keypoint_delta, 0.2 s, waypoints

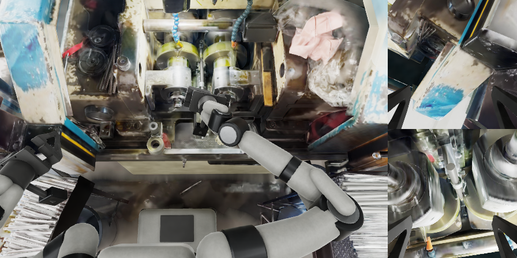R 42 806 402, -1 69 72, -97 -17 15, 89. L -352 609 172, -1 63 77, -84 41 -35, 89. Camera 1080, 0 94 33, 100 0 0

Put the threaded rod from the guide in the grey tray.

R494511489502490510499502498
